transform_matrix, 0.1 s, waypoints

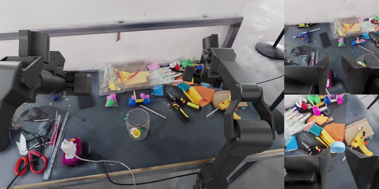R 377 -332 160, 42 -25 -87, -47 -88 3, 26. L 294 181 295, 65 -11 -76, -16 -99 1, 22. Camera -132 3 699, 66 -9 -74, -13 -99 0
right matrix: 0.779 -0.469 0.416 0.377 -0.395 -0.883 -0.255 -0.332 0.487 0.034 -0.873 0.160; gripper: 0.026
left matrix: 0.746 -0.156 0.647 0.294 -0.114 -0.988 -0.106 0.181 0.656 0.005 -0.755 0.295; gripper: 0.022

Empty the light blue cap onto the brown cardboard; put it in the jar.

right matrix: 0.949 -0.086 0.303 0.375 -0.062 -0.994 -0.086 -0.211 0.308 0.062 -0.949 0.147; gripper: 0.020
left matrix: 0.747 -0.145 0.649 0.294 -0.106 -0.989 -0.099 0.180 0.657 0.004 -0.754 0.295
